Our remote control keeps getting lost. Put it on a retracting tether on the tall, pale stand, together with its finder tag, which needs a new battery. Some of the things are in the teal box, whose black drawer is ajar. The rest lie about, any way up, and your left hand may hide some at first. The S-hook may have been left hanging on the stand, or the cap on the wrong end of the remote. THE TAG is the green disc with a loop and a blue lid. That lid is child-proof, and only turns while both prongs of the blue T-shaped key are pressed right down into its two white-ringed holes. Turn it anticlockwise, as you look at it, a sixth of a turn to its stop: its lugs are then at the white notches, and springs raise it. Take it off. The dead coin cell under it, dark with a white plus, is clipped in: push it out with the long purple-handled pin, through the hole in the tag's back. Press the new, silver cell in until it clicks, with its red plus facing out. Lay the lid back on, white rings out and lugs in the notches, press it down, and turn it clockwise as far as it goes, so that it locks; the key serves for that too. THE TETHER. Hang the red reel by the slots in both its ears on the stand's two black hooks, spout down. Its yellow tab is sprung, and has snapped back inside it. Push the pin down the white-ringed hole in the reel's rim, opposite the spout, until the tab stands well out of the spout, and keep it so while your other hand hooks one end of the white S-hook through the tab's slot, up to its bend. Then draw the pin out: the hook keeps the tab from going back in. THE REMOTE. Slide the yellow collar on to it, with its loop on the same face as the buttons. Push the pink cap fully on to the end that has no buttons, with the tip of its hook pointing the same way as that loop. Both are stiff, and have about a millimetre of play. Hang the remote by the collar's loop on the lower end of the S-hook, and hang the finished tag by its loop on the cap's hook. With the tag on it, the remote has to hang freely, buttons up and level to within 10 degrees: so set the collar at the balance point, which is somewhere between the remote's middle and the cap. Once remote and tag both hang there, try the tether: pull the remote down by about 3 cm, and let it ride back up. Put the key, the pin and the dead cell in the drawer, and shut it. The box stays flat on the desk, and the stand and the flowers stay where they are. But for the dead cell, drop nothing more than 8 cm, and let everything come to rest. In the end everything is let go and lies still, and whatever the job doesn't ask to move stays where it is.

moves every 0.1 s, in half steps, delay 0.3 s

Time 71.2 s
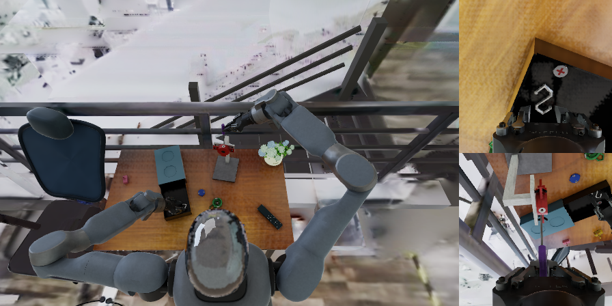C556 R487712426429568518473498404013e589656338 L434812377541587529442500581040e351705293

L500500502500500502460
L500500502500502502460
L500500500500502500471
L500500500500500500474
L498500502500500500474
L500498500500500500474
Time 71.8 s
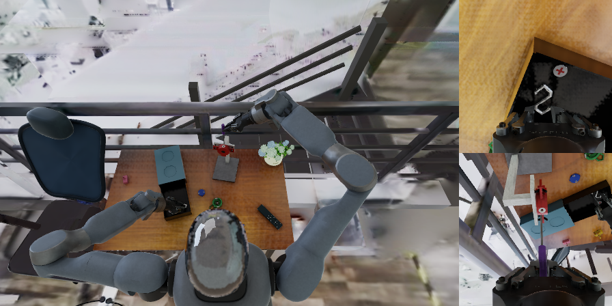C556 R487712426429568518473498404013e589656338 L434812377540587529442500582027e351705294

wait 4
L500460500
L500420500
L510416517499488490490
L520438524494474479490
L515468528492470477490
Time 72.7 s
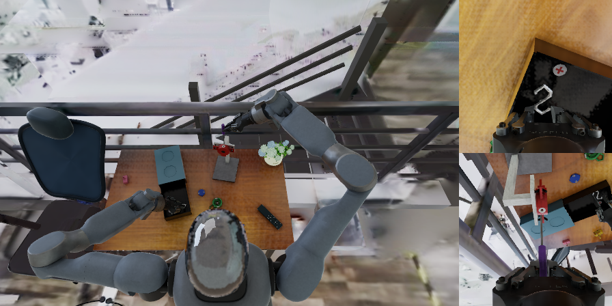C556 R487712426429568518473498404013e589656338 L433810376540588528442500581027e351705293

L513482531492470479490
L511490531492470479490
L513488531492470479490
L511490531490468479490
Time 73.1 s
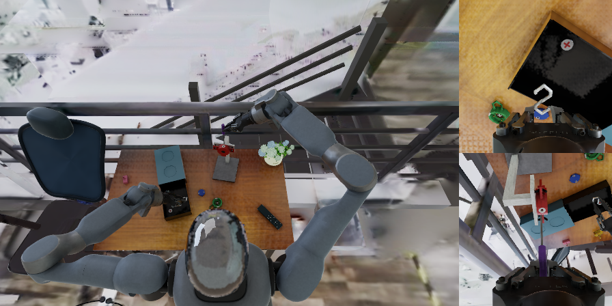C556 R487712426429568518473498404013e589656338 L437796381546583532429513569027e350703289

L515490532490470477490
L513490529488470477490
L511490529488470479490
L513490531488472479490
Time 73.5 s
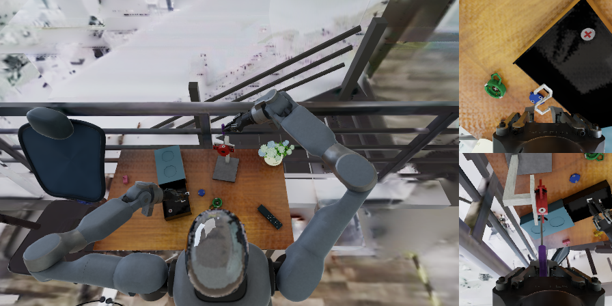C556 R487712426429568518473498404013e589656338 L440793387552577537419530550027e350704291

L515490530486472477490
L511490531484472478490
L511490531484474478490
L513490531484474476490
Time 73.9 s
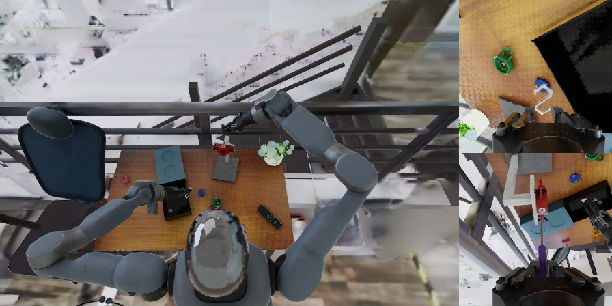C556 R487712426429568518473498404013e589656338 L443791393556572541417548529027e351705293

L511492529482474478490
L511492531480474478490
L511488533480476478490
L509490531478476480490
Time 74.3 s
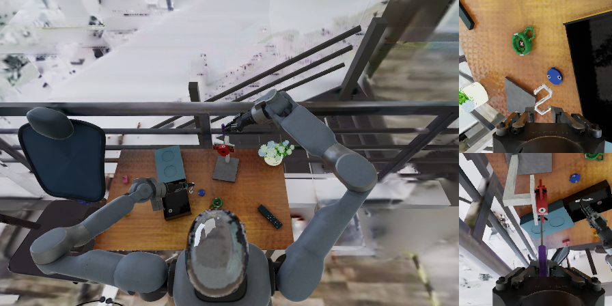C556 R487712426429568518473498404013e589656338 L446789398560567543424564505027e352706296

L511490531478476480490
L513488531478478480490
L511490533476480480490
L509488535474480481490e511520527
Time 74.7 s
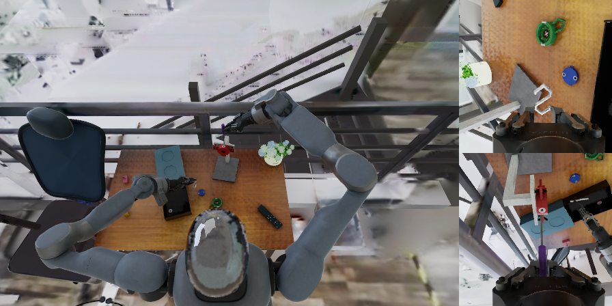C556 R487712426429568518473498404013e589656338 L449787403563565543435574484027e353708300

L507488533471482483490e511522527
L511490531472482481490
L509492533470482481490
L509492533470484483490
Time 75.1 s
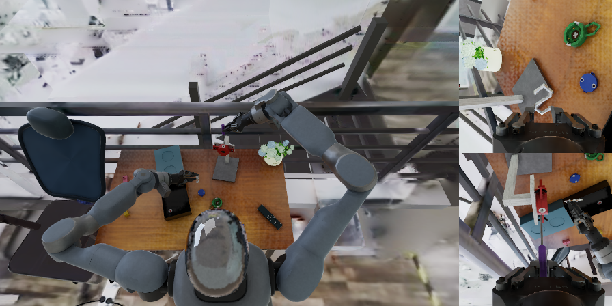C556 R487712426429568518473498404013e589656338 L453784409567563540452577458027e355710306

L506488537471484483490
L507490535470484483490
L507492535467486485490
L509490535467486485490
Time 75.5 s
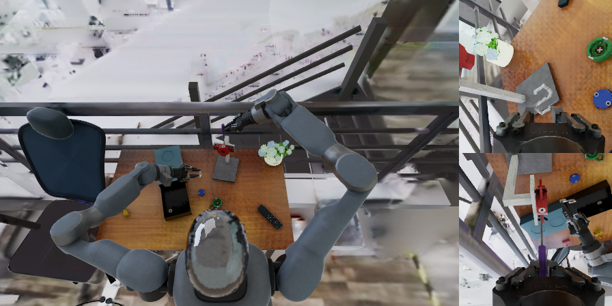C556 R487712426429568518473498404013e589656338 L456782414571562533469570436027e358713313

L506488537467486487490
L507490535465488487490
L509488535465490487490e534524543
L504490537465490487490e538526544
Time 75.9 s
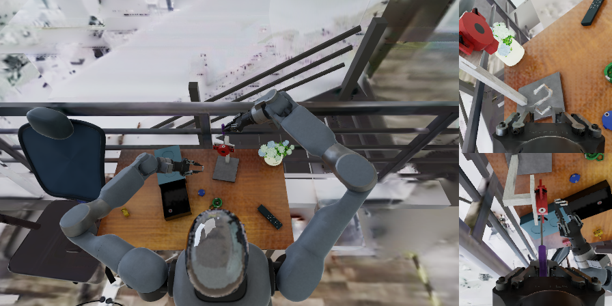C556 R487712426429568518473498404013e589656338 L459781419576560524483555418027e362715321

L507492535465490487490
L500500524478492494490
L500496524482494494490
L502492520479494492490
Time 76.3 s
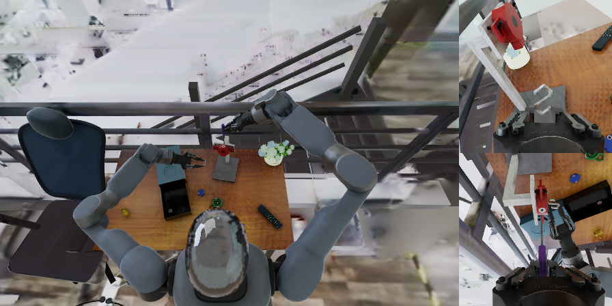C556 R487712426429568518473498404013e589656338 L462778424581557513492533406027e369718330

L506494525479494492490
L498498518488496497490
L498498516490496497490
L501496512486496495490
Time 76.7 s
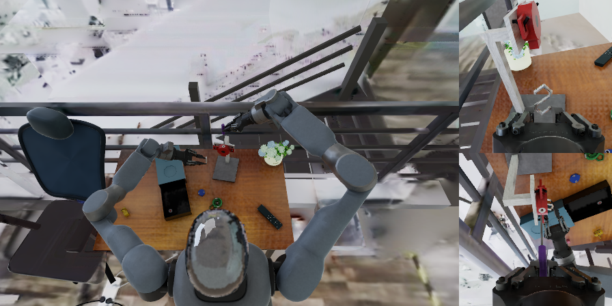C556 R487712426429568518473498404013e589656338 L464777427584554508496519402027e374720335

L503496514486496495490
L500496516486494497490
L502496516486494497490
L503496510490496497490
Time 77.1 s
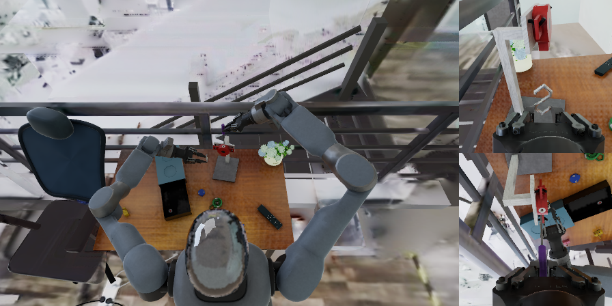C556 R487712426429568518473498404013e589656338 L464777429585552504499510400027e378721339

L499498506
L498500504
L498500504
L498500504
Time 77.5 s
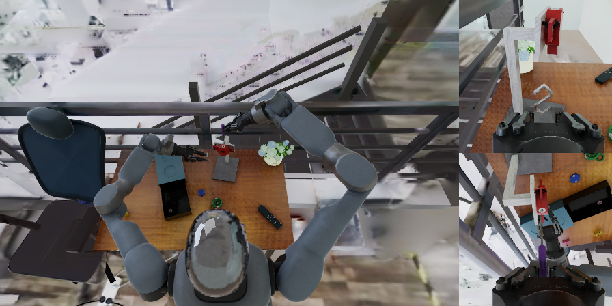C556 R487712426429568518473498404013e589656338 L465776431587550502502501400027e381721342

hold
hold
hold
R498508500
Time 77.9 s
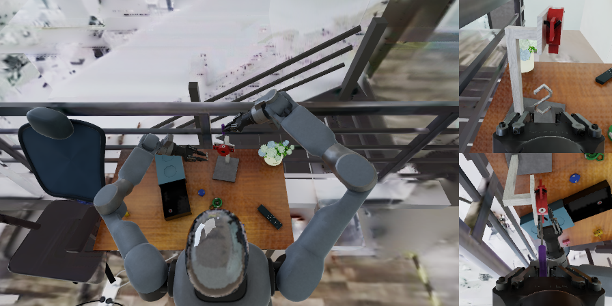C556 R487712426429568518473498404013e589656338 L465776431587550502502500400027e381721342

R496512498
R496516498
R496514498
R498508498
R498508498
R500510500e496492498
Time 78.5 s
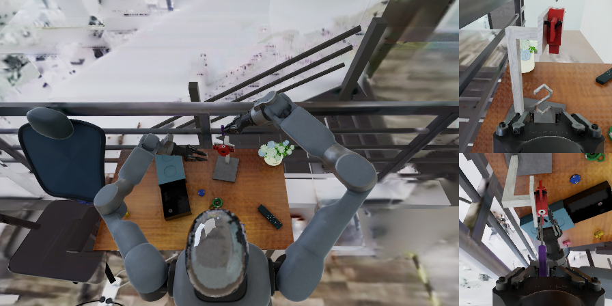C556 R486714426429568519473498404013e589657338 L465776431587550502502501400027e381721342

R500510500e494490497
hold
hold
hold
